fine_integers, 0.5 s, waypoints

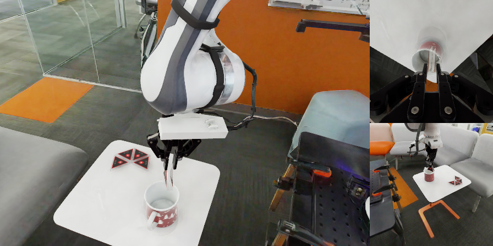R 496 29 166, 5 17 -98, -78 -61 -14, 19. Camera 312 412 632, 29 -73 -61, -91 -40 5
49632,2915,16593,-26732,12892,470,1919

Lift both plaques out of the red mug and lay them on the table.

49436,-7435,13472,-24497,5171,-442,21
